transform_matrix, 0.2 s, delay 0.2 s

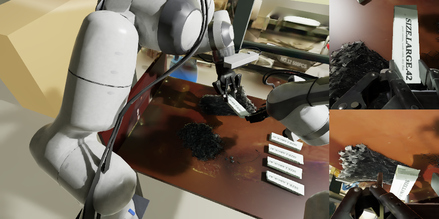R 483 -113 125, 34 44 -83, -79 61 0, 73. L 560 -11 105, -34 -40 -85, -77 64 1, 38. Camera -119 12 731, 61 25 -75, 37 -93 -1
right matrix: -0.507 -0.792 0.340 0.483 -0.656 0.611 0.443 -0.113 -0.559 0.002 -0.829 0.125; gripper: 0.073
left matrix: -0.537 -0.771 -0.343 0.560 -0.661 0.637 -0.396 -0.011 0.523 0.015 -0.852 0.105; gripper: 0.038

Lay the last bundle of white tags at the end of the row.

right matrix: -0.504 -0.793 0.341 0.483 -0.658 0.609 0.443 -0.113 -0.559 -0.001 -0.829 0.125; gripper: 0.072
left matrix: -0.517 -0.790 -0.330 0.555 -0.673 0.614 -0.414 -0.023 0.529 0.008 -0.849 0.102; gripper: 0.000
